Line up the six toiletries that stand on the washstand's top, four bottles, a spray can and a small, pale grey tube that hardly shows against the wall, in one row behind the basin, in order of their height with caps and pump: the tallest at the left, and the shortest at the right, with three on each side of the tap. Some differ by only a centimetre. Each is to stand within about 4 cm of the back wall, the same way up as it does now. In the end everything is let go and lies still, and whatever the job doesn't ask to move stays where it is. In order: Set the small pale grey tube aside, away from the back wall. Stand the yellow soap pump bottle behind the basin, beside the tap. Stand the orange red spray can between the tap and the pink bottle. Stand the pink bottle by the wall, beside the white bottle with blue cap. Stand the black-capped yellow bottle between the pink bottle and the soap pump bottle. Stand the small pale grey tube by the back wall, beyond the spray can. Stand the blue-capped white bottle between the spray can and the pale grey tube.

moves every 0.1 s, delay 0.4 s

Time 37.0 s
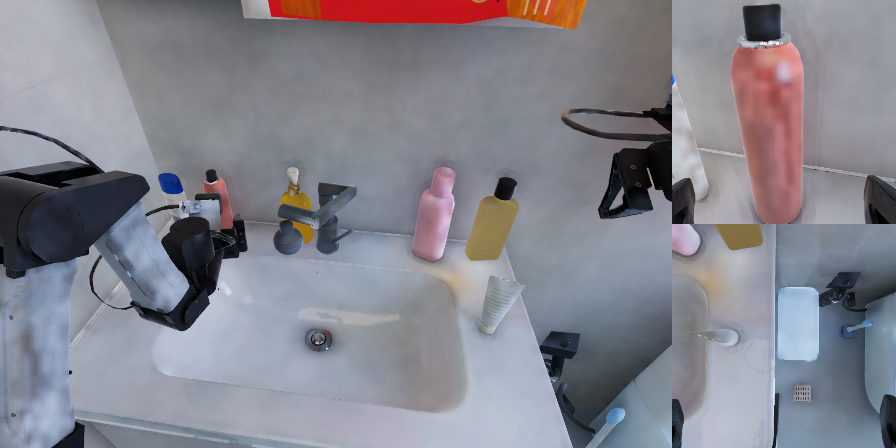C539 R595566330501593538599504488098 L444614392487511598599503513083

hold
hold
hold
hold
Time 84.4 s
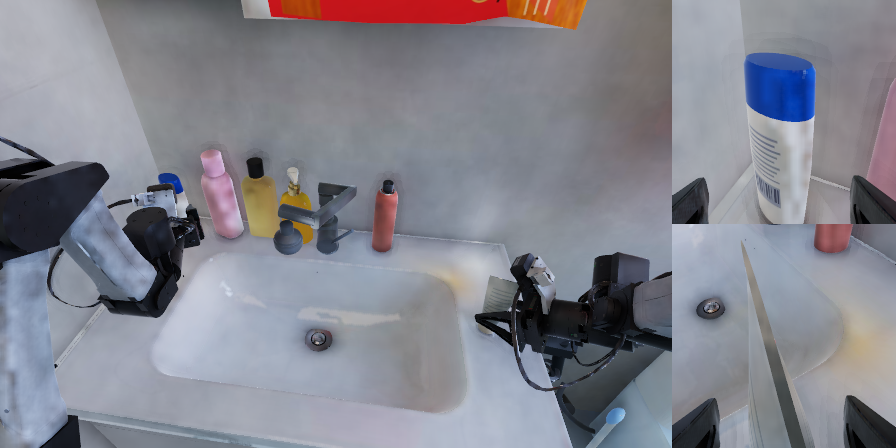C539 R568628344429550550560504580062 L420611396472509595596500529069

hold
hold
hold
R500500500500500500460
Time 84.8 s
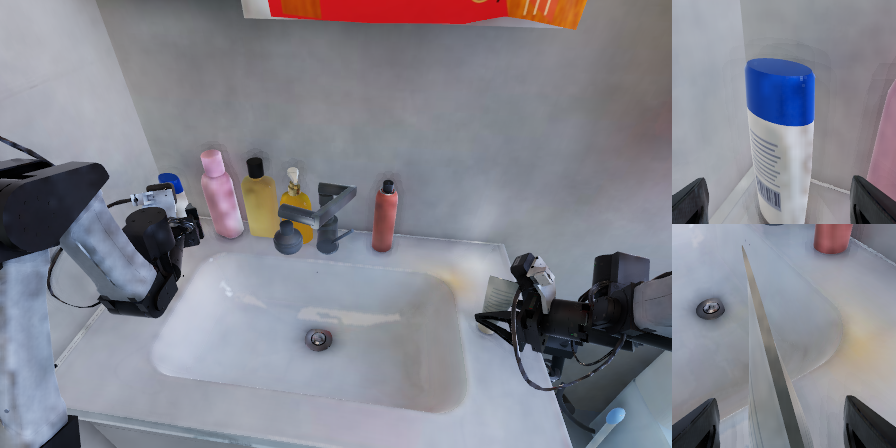C539 R568628344429550550560504580062 L420610396472508596596500528069

R500500500500500500460
R500500500500500500469
R500500500500500500485
R500500500500500500486
R500500500500500500486
hold
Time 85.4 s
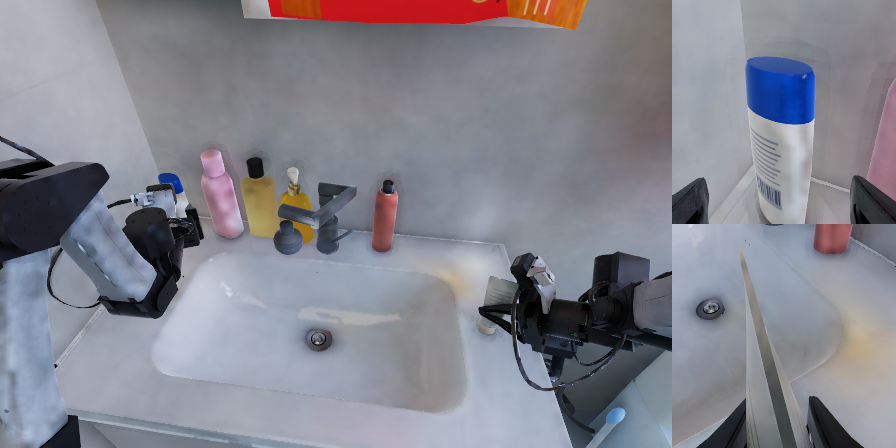C539 R568628344429550550560504580027 L420610395472508596596500528069

R500489500
R501479499501499501490
R502466503501504501490
R505457507502509501490
R504464516501517501490
R502476523499523502490
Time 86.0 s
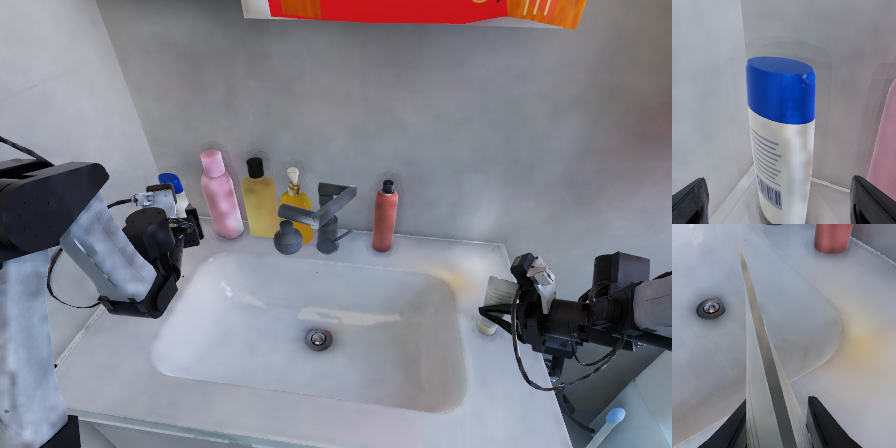C539 R568627344429550550560504580026 L420610395472508596596500529069

R500490531498531503490
R504494538499537504490
R509489546502541503490
R514483551506544502490
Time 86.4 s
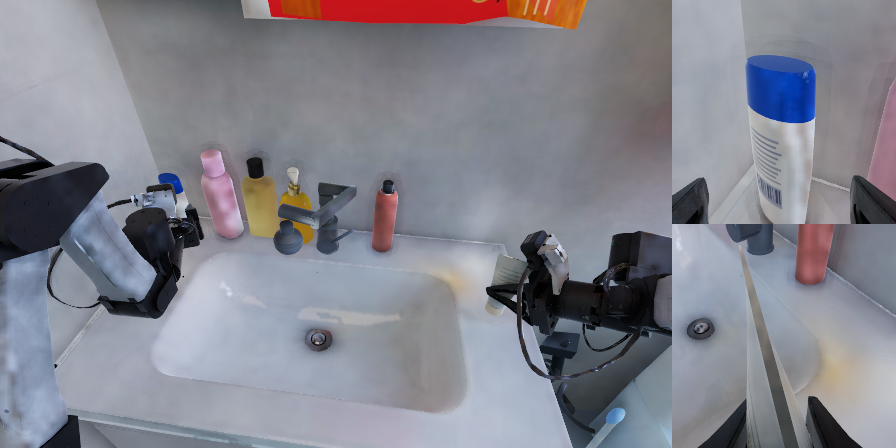C539 R568615346434549558566501575026 L420611395472509595596500529069

R517483554507545502490
R518487554506546503490
R521488562507547503490
R522483570509547502490
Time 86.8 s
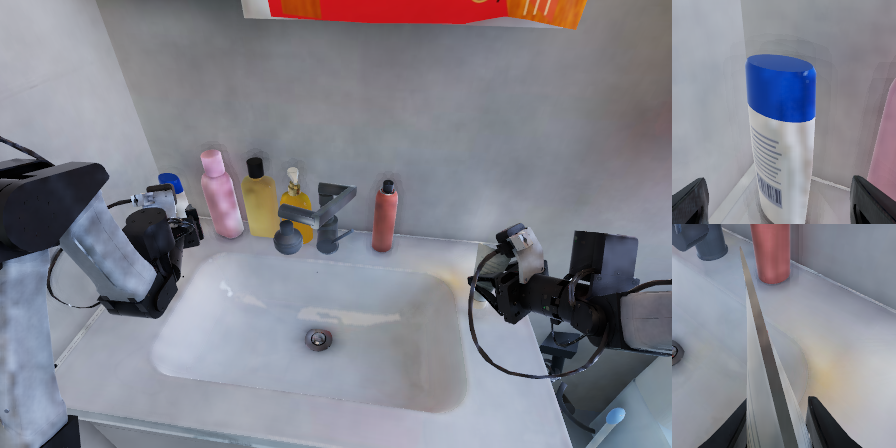C539 R563617353452553570584505554026 L420611395472509595596500529069

R525485579510540502490
R528490582510533501490
R527501568509523501490
R523511551507515500490
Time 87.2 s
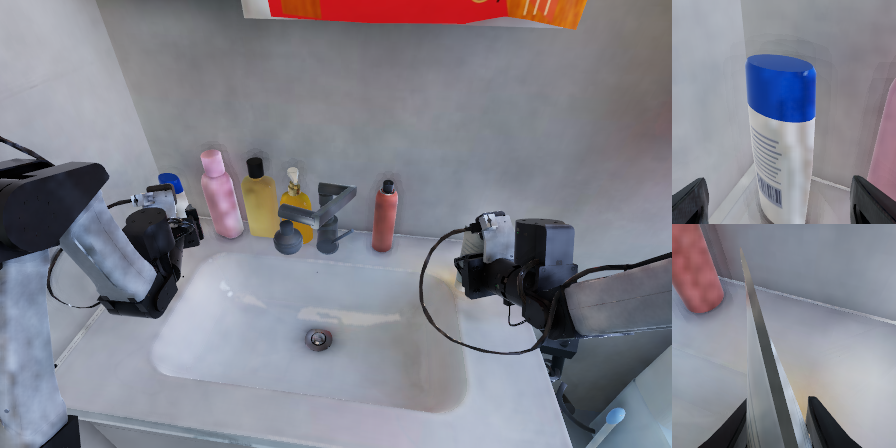C539 R562620367480556580598505521026 L420611395472509595596500529069

R519514528506510500490
R516510519506507500490
R512500514507506500490
R511499511506505500490
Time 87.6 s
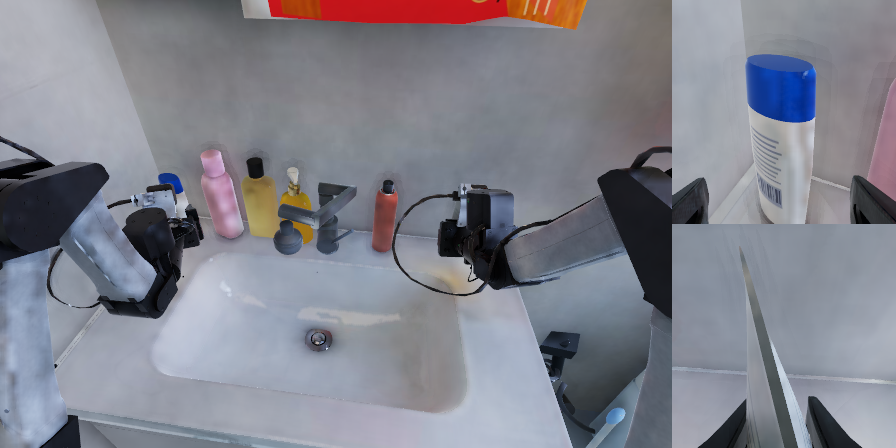C539 R565622390502553585600504496026 L420611395472509595596500529069

R511500509504505500490
R510501507503504500490
R510501507503504500490
R510501507503504500490
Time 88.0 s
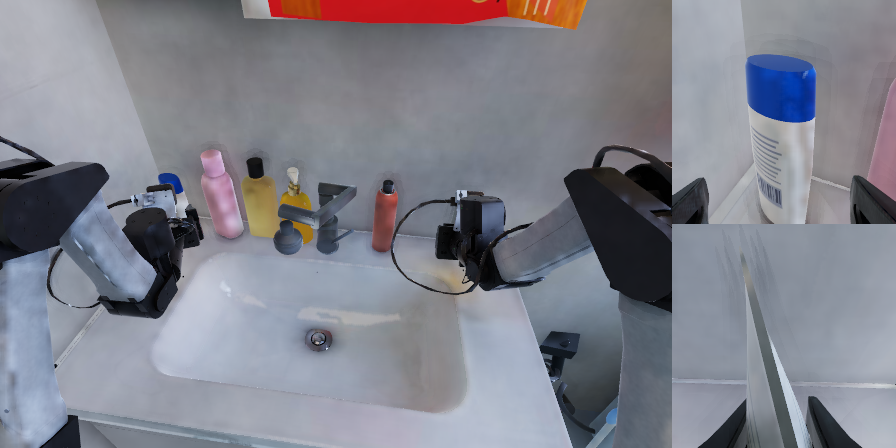C539 R567628393504553585600504493026 L420611395472509595596500529069

R511501507503504500490
R510501506503504500490
R510501506502504500490
R509500505502504500490
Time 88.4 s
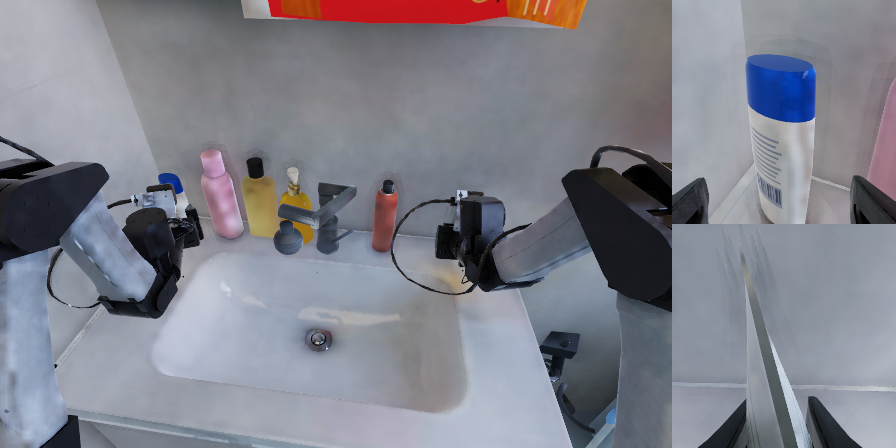C539 R567628394505552585600504492026 L420611395472509595596500529069

R507501503501503500490
R505501501
R503501500
hold
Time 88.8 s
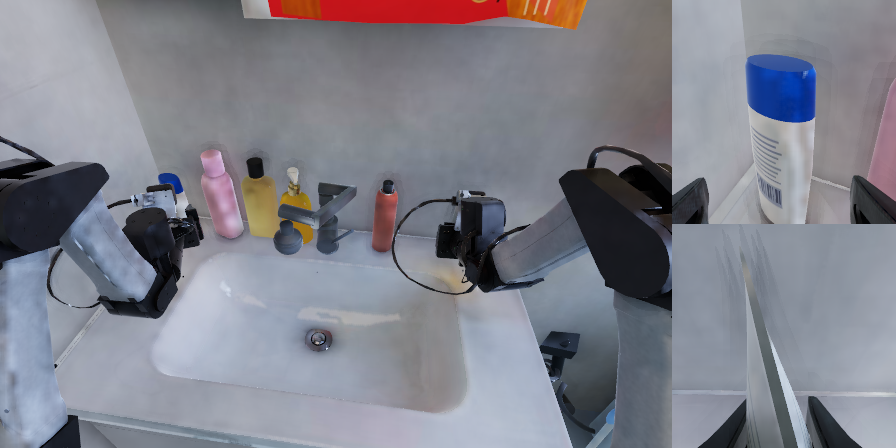C539 R568628395506550586600504491026 L420611395472509595596500529069

hold
hold
hold
R500501499499500499532
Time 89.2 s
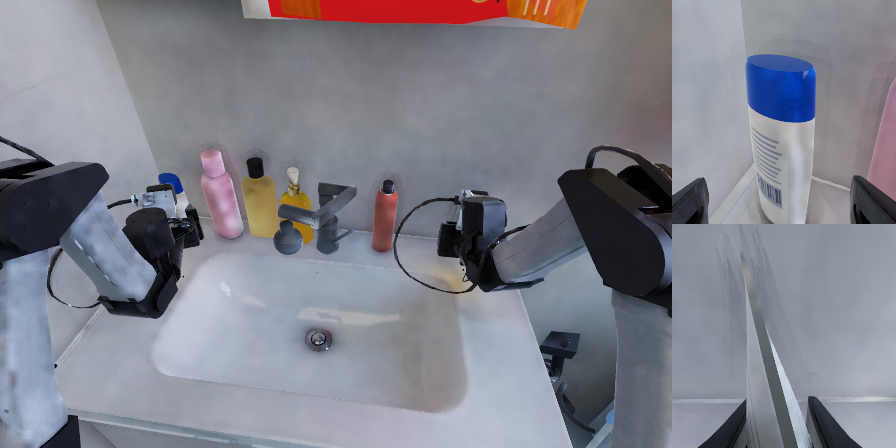C539 R569628395507549587599505489026 L420611395472509595596500529069

R500501499499500499532
R500501499499500500523
R498499500
R497498500
R497498501
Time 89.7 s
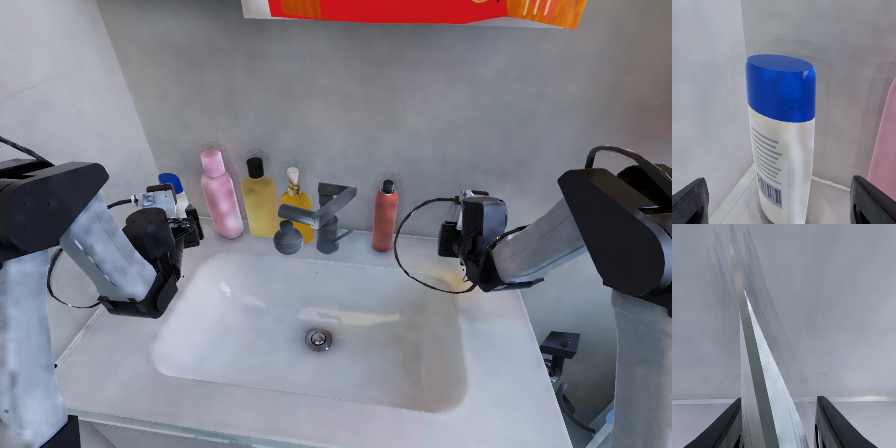C539 R570628395508549587599504488046 L420611395472509595596500529069

R497496495 L498502508
R496495489502498500500 L495504516
R494494473 L492506530
R492491459 L491509541
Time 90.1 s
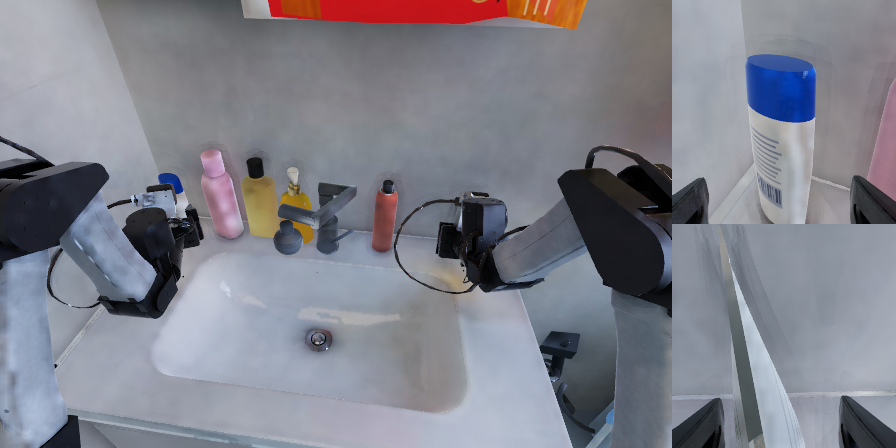C539 R570629395509551586599504488057 L420611395472509595596500529069

R494478452504498501500 L492511541
R496465453507498502500 L494511538497502500500
R506457456506498502515 L497511528497502500500
R515456457505498502515 L499511522497502500500
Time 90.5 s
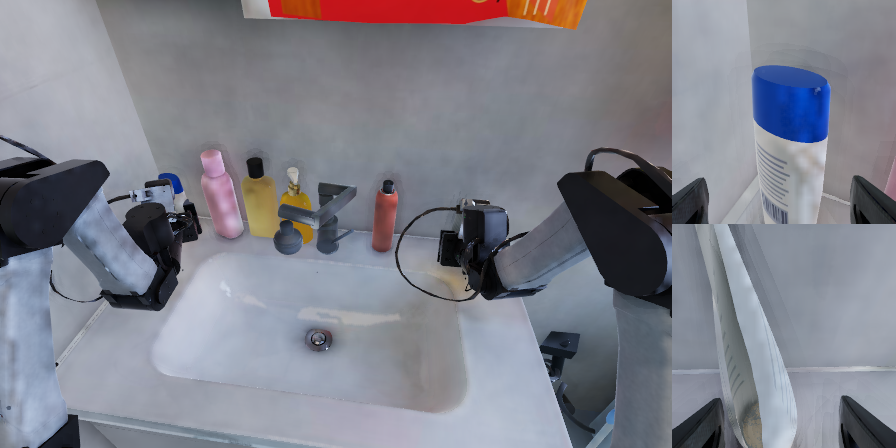C539 R571633389509554584599503488057 L417610401470507595595499530069

R519460460502497501523 L501511515497502500500
R525468459498496500516 L501510511497502500500
R523476457494494499518 L502508508
R521481455492493499510 L502507506
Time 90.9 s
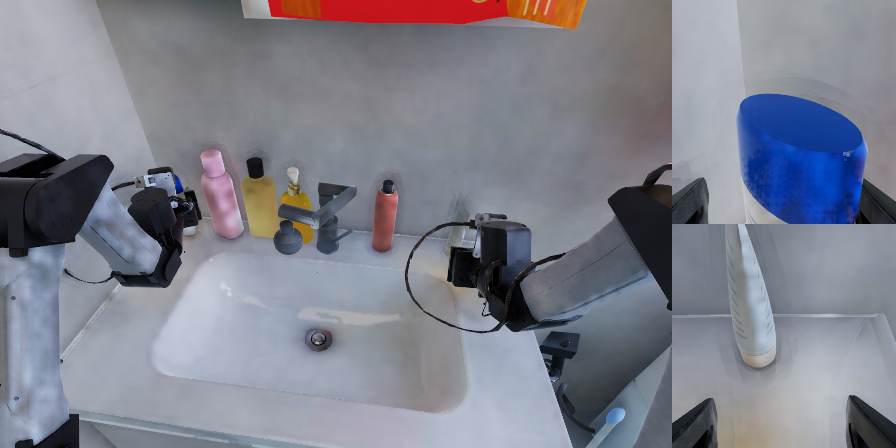C539 R571625373508553584599503489068 L414610411469506595595499531069

R514490461491492499506 L503507505
R508498467491492500500 L502507505
R498510477491492500500 L502506505
R493513485492493500500 L502505504
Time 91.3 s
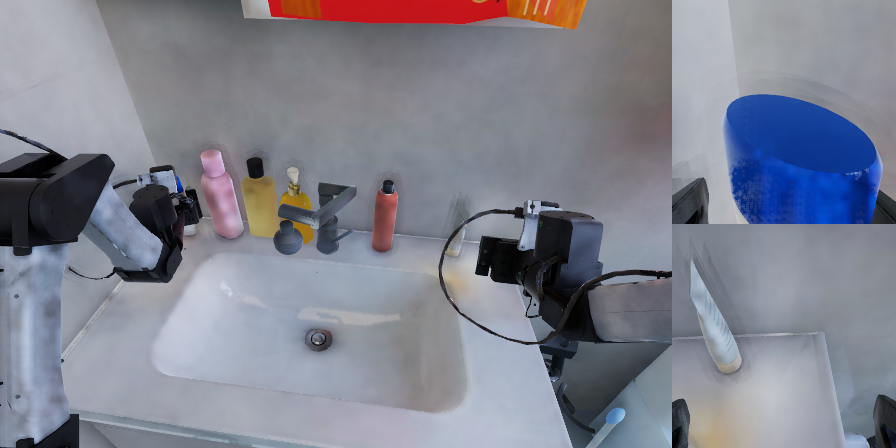C539 R582610363509549587599505487094 L414611414470508595595499530069

R490511490495494500500 L501503502
R492507493497495500500
R493504494499496500500
R494502495500496500500
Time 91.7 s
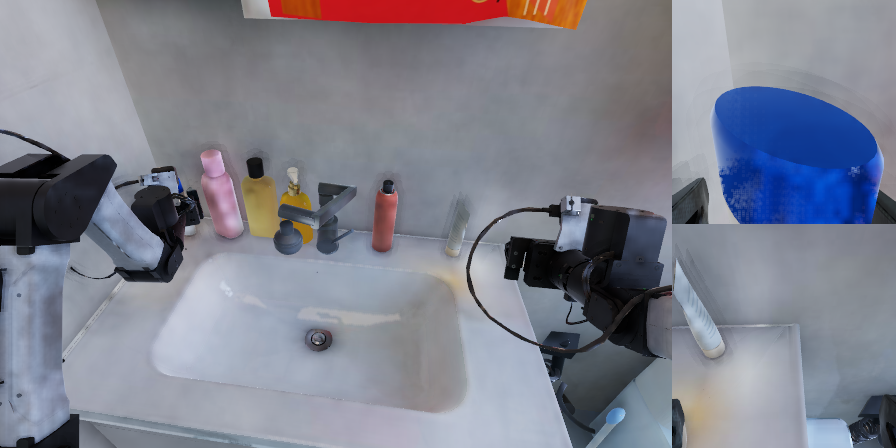C539 R587606355507554584599504489097 L414613415471509595596500530069

R495501496500497500500
R497500498
R498499499
hold
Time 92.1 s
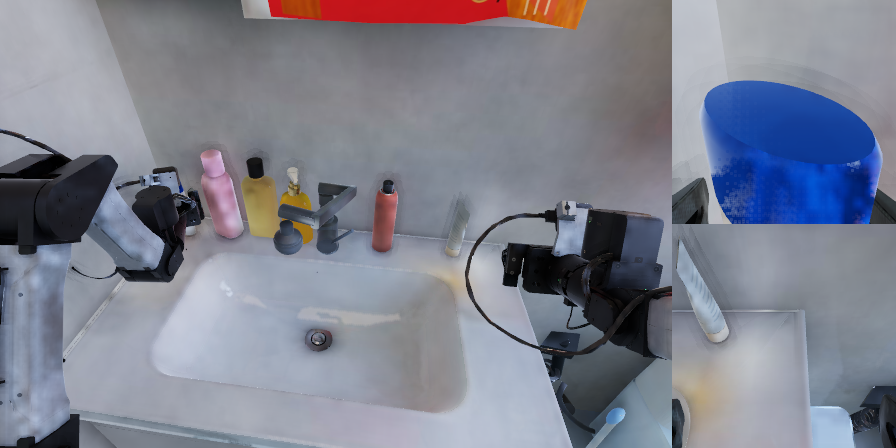C539 R587608354505556583599504491097 L414613415471509595596500529069

hold
hold
hold
hold
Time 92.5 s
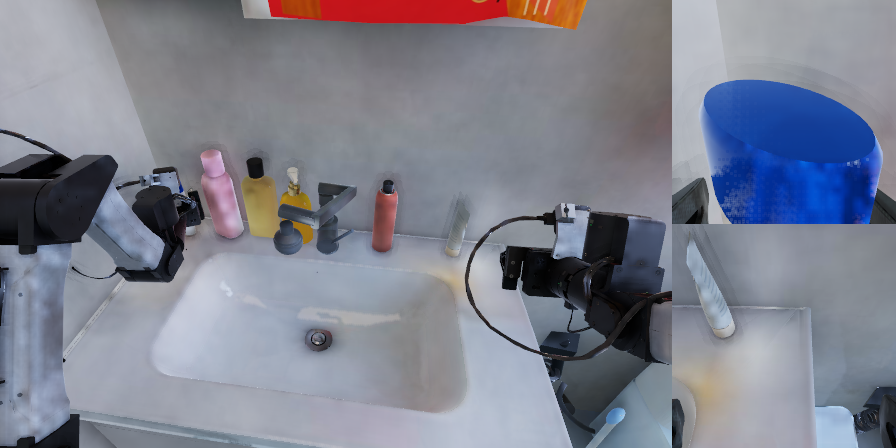C539 R586608353503556583600504493097 L415613415471509595596500529069

L500499500500500500460
L500499500500500500460
L500499500500500500471
L500499500500500500477
L500499500500500500477
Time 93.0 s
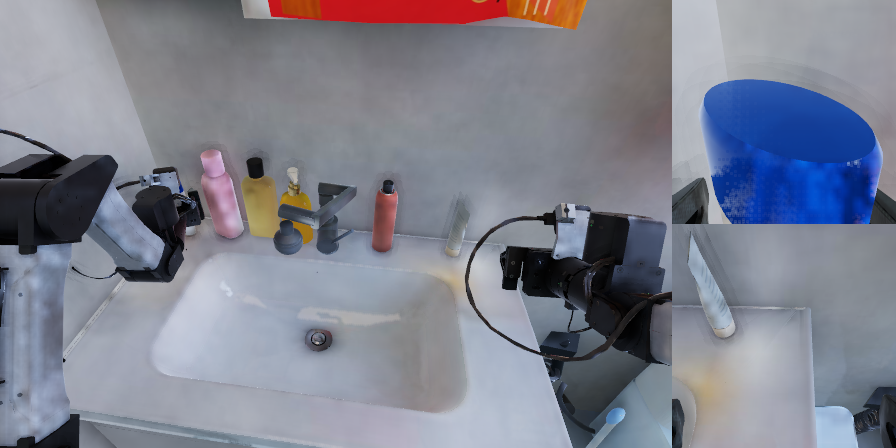C539 R586608353503556583600504493097 L415613415471509595596500529060

L500500500500500500477
L500480500504500500490
L501461500507500500490
L508453487506500500490
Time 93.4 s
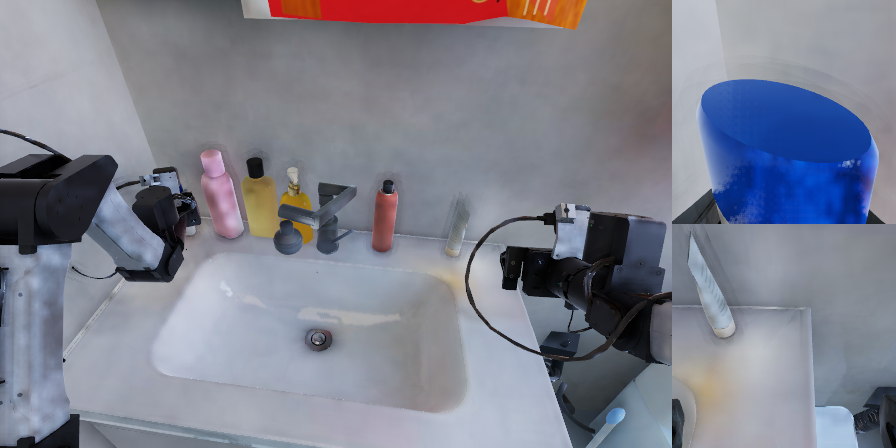C539 R586608353503556583600504493097 L415613415471509595596500529045

L515446475506500500490
L527448454507499499490
L538457442508499499490
L545472433507499498490
L544478430507498498490
L540477431509497497490
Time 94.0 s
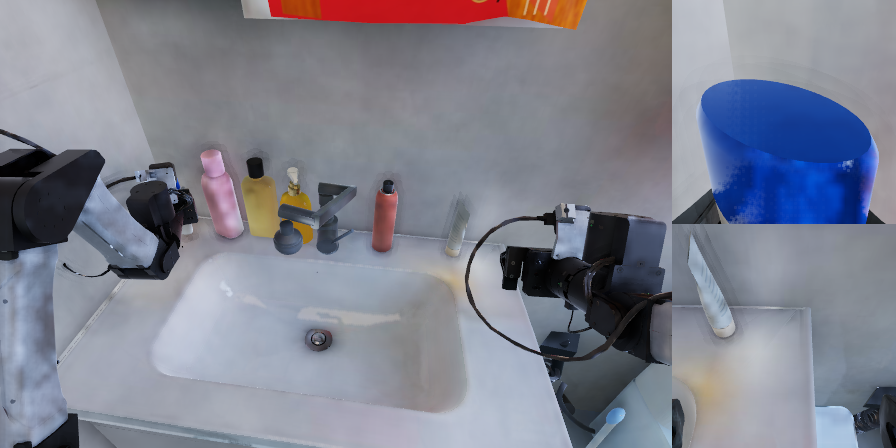C539 R586608353503556583600504493097 L416608410471511595596500529045

L538474432510495495490
L538474434511495494490
L538478434510494493490
L536483436509494493490
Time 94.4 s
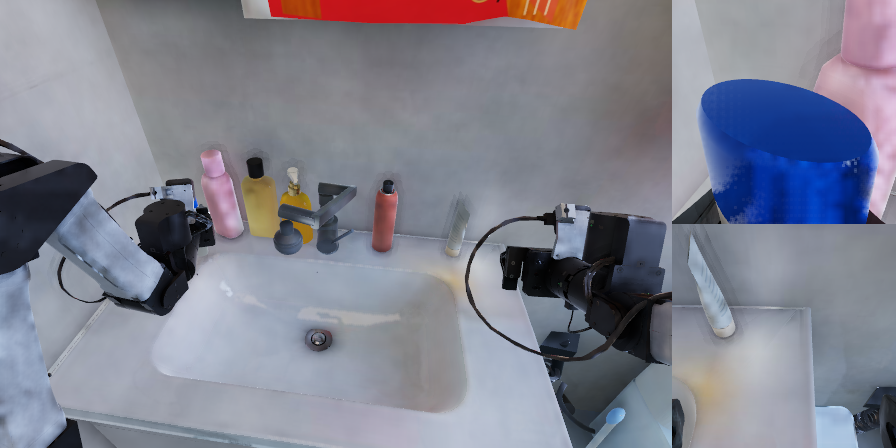C539 R586608353503556583600504493097 L433608389476515596597504524045

L535487438507494493490
L535489441506494493490
L536491442504494493490
L539494449503495495490
